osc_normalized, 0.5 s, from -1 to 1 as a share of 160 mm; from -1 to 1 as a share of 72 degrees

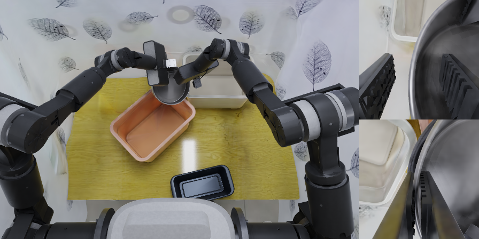R 565 -47 280, 17 29 -94, -48 86 18, 4. L 596 19 319, 39 -39 -83, -92 -13 -37, 36. Camera 73 -32 1182, 34 1 -94, 0 -100 -2

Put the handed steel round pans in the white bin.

[0.000, 0.000, 0.000, 0.000, 0.000, 0.000, 1.00, -0.082, 0.088, 0.199, 0.000, 0.000, 0.000, 0.10]
